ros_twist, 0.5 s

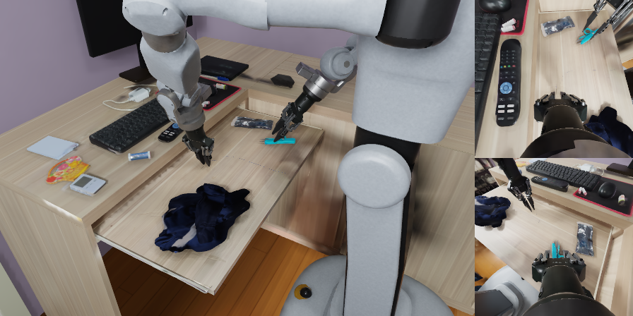R 342 -181 26, 49 30 -82, 53 -85 0, 42. L 468 37 12, 0 -31 -95, -100 3 -1, 18. Camera -43 769 668, 39 -71 -58, -88 -48 0

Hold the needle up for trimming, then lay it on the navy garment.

right_twist: {linear: {x: -0.001, y: -0.002, z: -0.001}, angular: {x: 0.00, y: 0.00, z: 0.00}}
right_gripper: {position: 0.042}
left_twist: {linear: {x: 0.007, y: -0.005, z: 0.004}, angular: {x: -0.01, y: 0.00, z: 0.00}}
left_gripper: {position: 0.017}
